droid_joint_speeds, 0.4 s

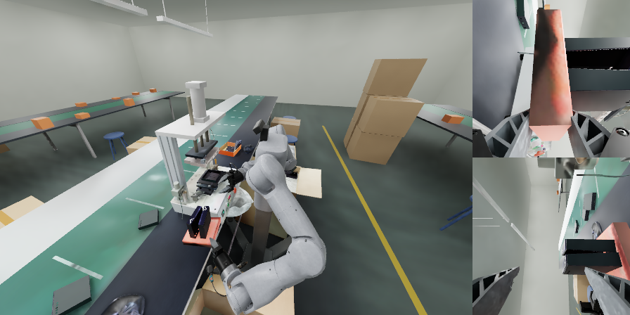R joints 63 62 -125 -135 97 17 -7, 239 108 270, 47 88 0, 0 0 -100, 66. L joints 146 -53 -108 -87 -92 38 -65, 205 314 118, 79 -61 0, 0 0 100, 29. Camera -40 693 857, 26 -81 -52, -95 -30 0

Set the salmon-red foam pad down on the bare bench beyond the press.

[-0.01, -0.01, 0.01, -0.04, 0.02, 0.00, -0.03, 0.20, -0.25, 0.06, 0.21, 0.33, 0.17, -0.03, -0.20, 0.77]
